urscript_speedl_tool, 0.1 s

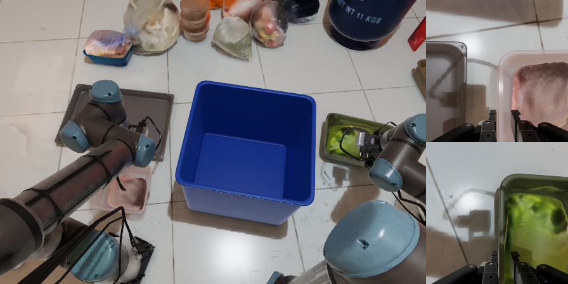R 517 910 410, 6 98 20, 25 -21 95, 19. L -276 940 403, -3 97 -22, -12 -22 -97, 22. Camera 1016, 1 89 45, 100 -1 0

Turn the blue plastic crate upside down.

speedl(in_tool([0.069, 0.032, -0.041, 0.14, 0.40, -0.33]), a=5) # right
rq_move(199) # right
speedl(in_tool([0.090, -0.089, -0.107, -0.62, -0.01, -0.78]), a=5) # left
rq_move(171) # left
